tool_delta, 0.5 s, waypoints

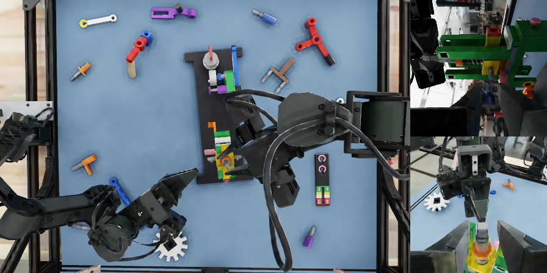R 26 464 -56, -77 49 -40, -46 -1 89, 26. L -45 547 -89, 80 -1 60, 0 100 0, 16. Camera 697, -3 100 -2, 100 3 0

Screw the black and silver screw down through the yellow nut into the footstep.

R500500500501500500474 L500500500500500500499
